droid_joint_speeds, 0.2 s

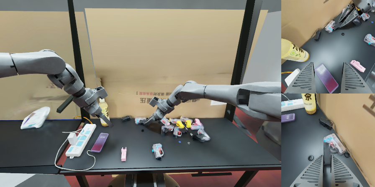R joints -9 -34 -94 -69 53 -31 36, 388 -20 31, 21 53 -82, 93 -37 -1, 22. L joints -16 74 102 -115 -82 62 -10, 270 223 143, 28 -29 -92, -72 -69 0, 92. Base. Camera -243 26 589, 89 0 -46, 1 -100 1

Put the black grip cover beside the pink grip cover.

[0.15, -0.14, 0.01, -0.26, 0.06, -0.19, 0.00, 1.00, 0.00, 0.00, 0.00, 0.00, 0.00, 0.00, 0.00, 0.24, 0.000, 0.000, 0.00]
